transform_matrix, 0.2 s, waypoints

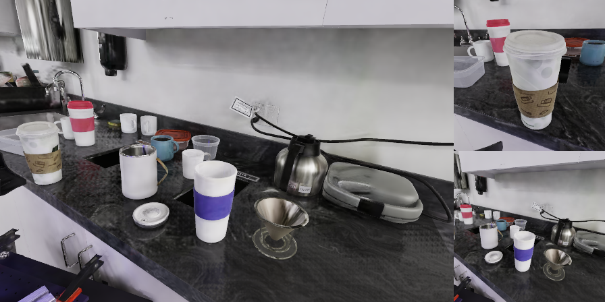R 186 214 46, 92 35 -16, 35 -94 -6, 74. Camera 20 -492 348, 83 45 -34, 50 -86 8
matrix: 0.166 0.348 0.923 0.186 0.001 -0.936 0.353 0.214 0.986 -0.058 -0.155 0.046; gripper: 0.074

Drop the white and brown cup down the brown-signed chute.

matrix: 0.164 0.341 0.926 0.184 0.054 -0.940 0.336 0.206 0.985 -0.005 -0.173 0.031
